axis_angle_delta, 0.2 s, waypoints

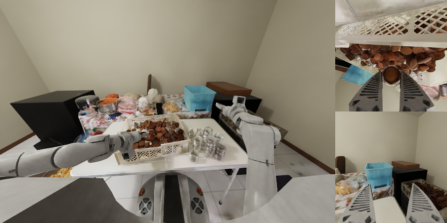R 390 -410 326, 95 -29 -14, -29 -96 0, 119. L 268 197 156, 82 -21 -53, 9 97 -24, 55. Base. Camera -244 24 601, 89 0 -46, 0 -100 -1

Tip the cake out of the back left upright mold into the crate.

right position: 0.0 0.0 0.0; rotation: -0.64 0.24 -0.73 0.1
left position: -0.2 0.1 -1.5; rotation: 0.87 -0.28 -0.42 2.7; gripper: 5.4
base: 0.0 0.0 0.0
